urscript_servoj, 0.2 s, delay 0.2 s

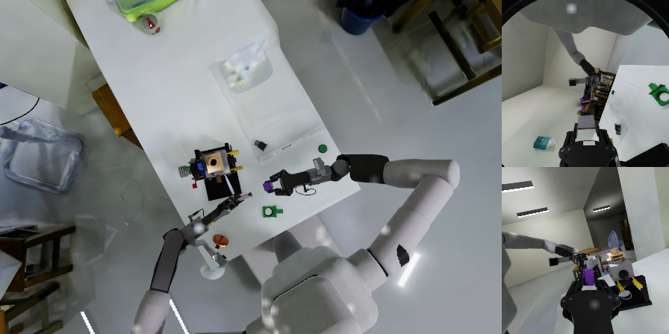R joints 54 73 -108 -109 84 -46 39, 315 -78 238, 33 92 21, 92 -27 -29, 24. L joints -68 62 105 -98 30 -46 30, 338 35 233, 4 -100 -1, -25 0 -97, 43. Camera 352 -34 1318, 5 -2 -100, -55 -84 -1
servoj([0.9396, 1.2806, -1.8775, -1.9088, 1.4605, -0.8091, 0.6825]) # right
rq_move(167) # right
servoj([-1.1955, 1.0736, 1.8407, -1.7106, 0.5226, -0.8016, 0.5211]) # left
rq_move(98) # left

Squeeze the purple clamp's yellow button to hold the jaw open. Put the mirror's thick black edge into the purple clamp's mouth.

servoj([0.8610, 1.2088, -1.7871, -1.8777, 1.4995, -0.8417, 0.7099]) # right
rq_move(255) # right
servoj([-1.1623, 1.0394, 1.8357, -1.6978, 0.4929, -0.7969, 0.5746]) # left
rq_move(254) # left
